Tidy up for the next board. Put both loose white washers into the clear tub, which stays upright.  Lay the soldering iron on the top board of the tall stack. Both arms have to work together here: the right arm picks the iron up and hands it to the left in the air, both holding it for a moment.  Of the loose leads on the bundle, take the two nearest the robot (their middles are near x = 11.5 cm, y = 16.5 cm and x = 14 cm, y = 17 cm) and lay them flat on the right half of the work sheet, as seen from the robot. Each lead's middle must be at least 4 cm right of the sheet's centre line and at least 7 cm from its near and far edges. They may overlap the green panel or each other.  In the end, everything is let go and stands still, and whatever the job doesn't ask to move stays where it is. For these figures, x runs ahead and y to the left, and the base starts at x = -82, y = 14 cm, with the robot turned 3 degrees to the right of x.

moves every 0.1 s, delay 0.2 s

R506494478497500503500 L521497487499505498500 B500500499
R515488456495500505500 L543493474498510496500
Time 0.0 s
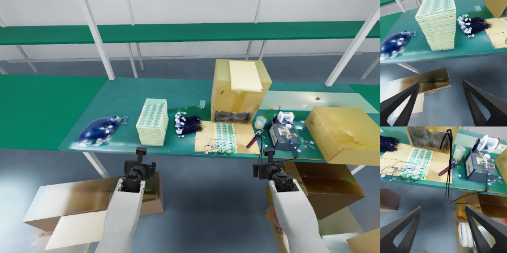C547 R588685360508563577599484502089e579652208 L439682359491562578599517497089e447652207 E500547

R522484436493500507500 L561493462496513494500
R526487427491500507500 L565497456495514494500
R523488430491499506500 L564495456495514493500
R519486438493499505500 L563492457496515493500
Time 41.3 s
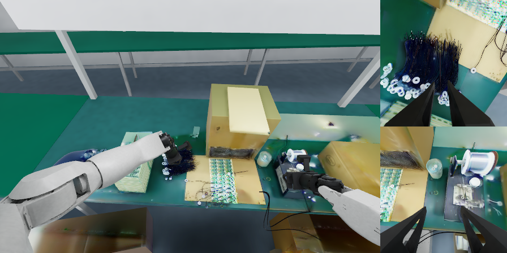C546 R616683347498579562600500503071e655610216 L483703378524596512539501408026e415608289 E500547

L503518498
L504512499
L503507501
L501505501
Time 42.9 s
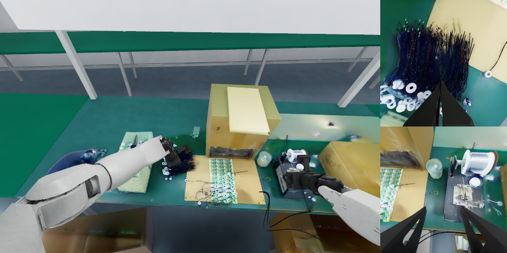C546 R616683347498579562600500503071e655610216 L481712380524596512539502408001e419611289 E500547

L538463500509504502499
L556475499511505502499
L570486493510506501499
L575493491510507500499
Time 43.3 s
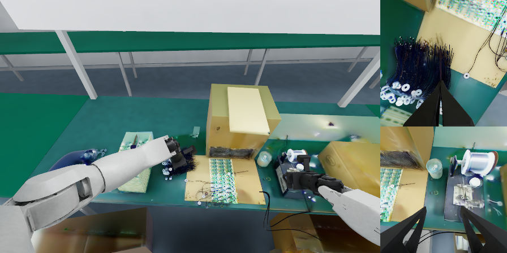C546 R616683347498579562600500503071e655610216 L492704374522597514536505407001e417610288 E500547

L574497487509507500499
L569499487509506501499
L569498488509506502499
L570497489509506502499
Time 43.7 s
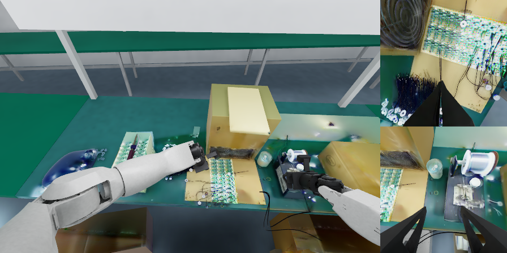C546 R614684346499579562600500502071e652611216 L517703369523594523527517405001e426616291 E500547

L572496490510506501499
L571496490510506501499
L570497489509505501499
L560501492508504501499
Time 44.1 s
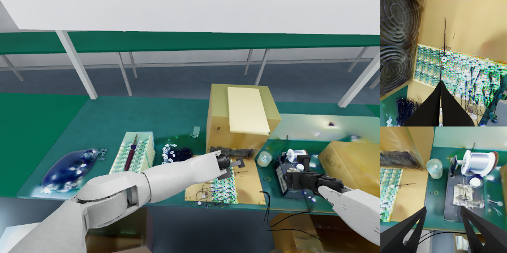C546 R614684346499579562600500502071e652611216 L544704363523592532519528406001e443621292 E500547

L550504496507503500499
L528511501504502500499
L510516506
L496510510
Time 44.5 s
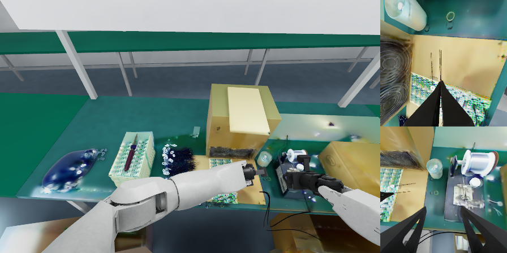C546 R614684346499579562600500502071e652611216 L567706356524590537513535407001e460624290 E500547

L495501510
L498495509
L498494509
L498494510
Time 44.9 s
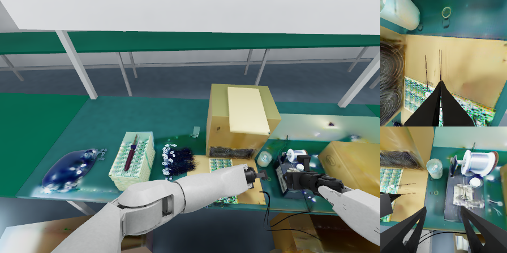C546 R614684346499579562600500502071e652611216 L567711356523590536513534407001e464626289 E500547

L498494510
L499496507
L499498504
L499498503
L499498503
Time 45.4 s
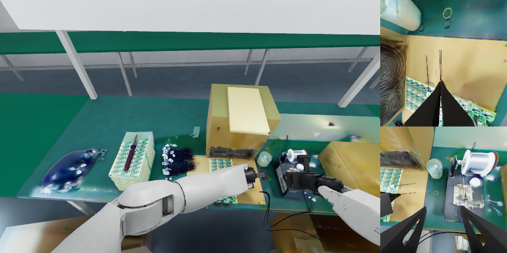C546 R614684346499579562600500502071e652611216 L567711357524590538513535407001e464626289 E500547

L499499503
L500499502
hold
hold
hold
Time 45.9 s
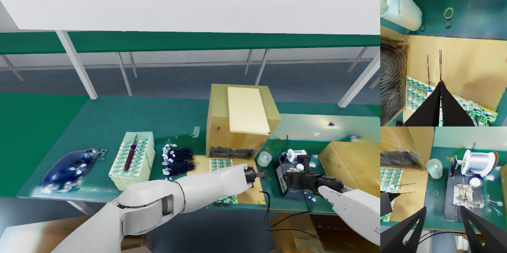C546 R614684346499579562600500502071e652611216 L567711357524589538513536408001e464625289 E500547

L499505503
L498511506
L497514505
L500513501
L503510497
L504508496
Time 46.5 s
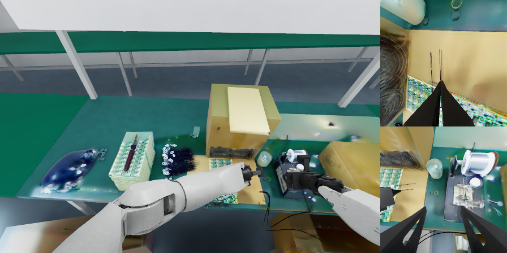C546 R614684346499579562600500502071e652611216 L565713361523589539514537408001e465625289 E500547

L502506496500500500514
L500505495500500501513
L500505494499500501511
L500504495
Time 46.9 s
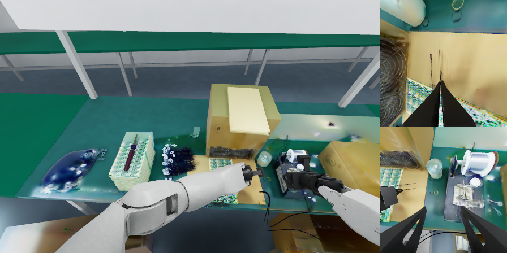C546 R614684346499579562600500502071e652611216 L566714362524589540514537408007e467625288 E500547

L501503496
L501503496
L500488496499500499500
L499474497499499499500
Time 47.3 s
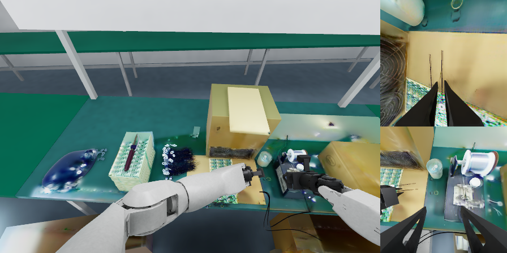C546 R614684346499579562600500502071e652611216 L566715362523589540514537408013e466626288 E500547

L487460494498495496520
L472454494498491493520
L453462490497489492535
L441477481496487492525
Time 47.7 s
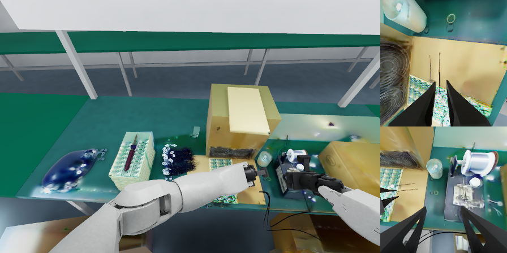C546 R614684346499579562600500502071e652611216 L566704357526589538518535408027e459626288 E500547

L444492474495488493528e435504483
L452492476495490493516e443500484
L471492489498495496509
L487497499
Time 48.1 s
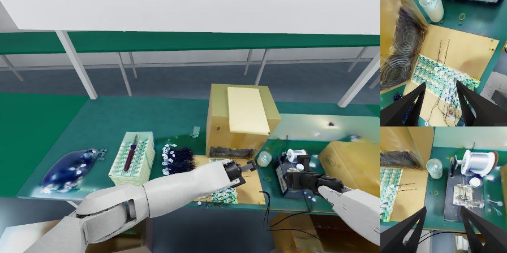C546 R616683347498579562600500503071e655610216 L551693352529587539536528411066e441626284 E500547

L499499502
L504497500
L502497500
L501498501
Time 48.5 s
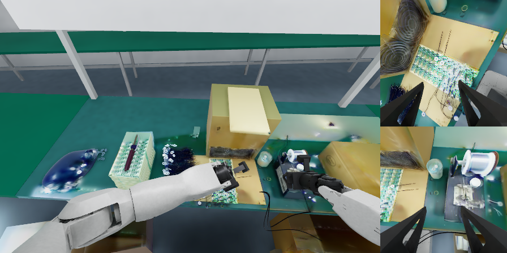C546 R614684346499579562600500502071e652611216 L543694350529588538539526411071e431627282 E500547

hold
hold
hold
hold
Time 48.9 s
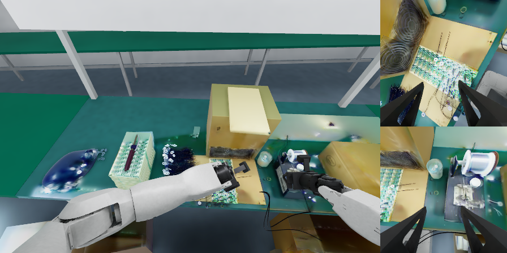C546 R614684346499579562600500502071e652611216 L543693350530588538539526411071e431627282 E500547

hold
hold
hold
hold
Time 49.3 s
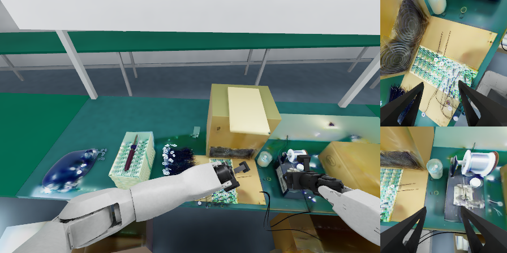C546 R614684346499579562600500502071e652611216 L543693350530587538539526411071e431627282 E500547

hold
hold
hold
hold
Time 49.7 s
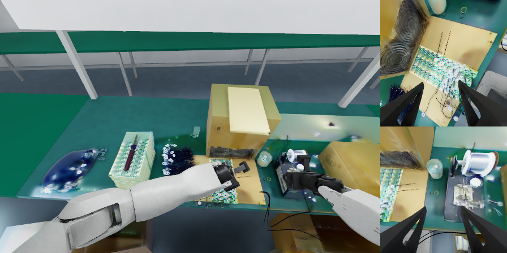C546 R614684346499579562600500502071e652611216 L543693350530587538539526411071e431627282 E500547

hold
hold
hold
hold
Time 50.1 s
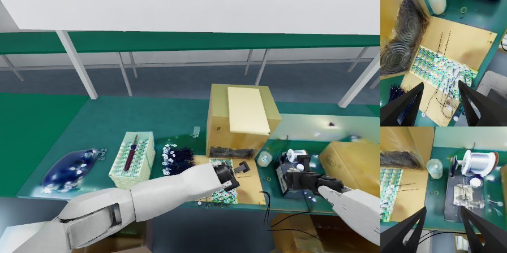C546 R614684346499579562600500502071e652611216 L543693350530587538539526411071e431627282 E500547

done
